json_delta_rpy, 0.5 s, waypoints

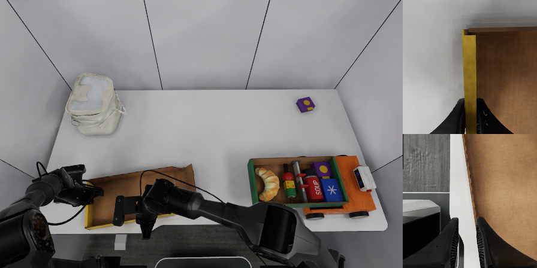R 149 193 99, -4 38 -92, 100 2 -3, 16. L 215 393 30, 3 -1 -100, 16 -99 1, 9. Camera 10 19 856, 49 -1 -87, -1 -100 0

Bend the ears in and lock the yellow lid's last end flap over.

{"right": {"position": {"x": 4.3, "y": -45.0, "z": 5.1}, "rotation": {"roll": -8.7, "pitch": 10.9, "yaw": -34.1}}, "left": {"position": {"x": -6.8, "y": -2.0, "z": -7.8}, "rotation": {"roll": -0.1, "pitch": 1.0, "yaw": 0.0}, "grip": 0.00}}
